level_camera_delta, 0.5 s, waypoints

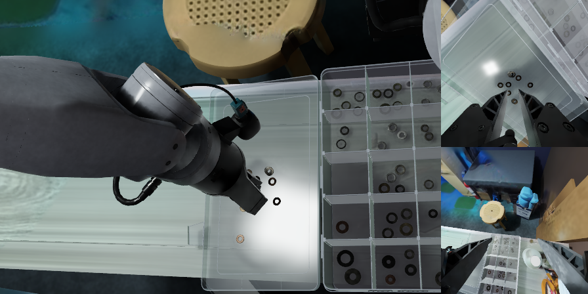R 31 569 300, -6 83 55, 100 4 6, 82. L -220 834 208, 15 99 -3, 69 -13 -71, 19. Camera 866, -28 91 29, 96 29 0

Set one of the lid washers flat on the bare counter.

L491503499502517501501
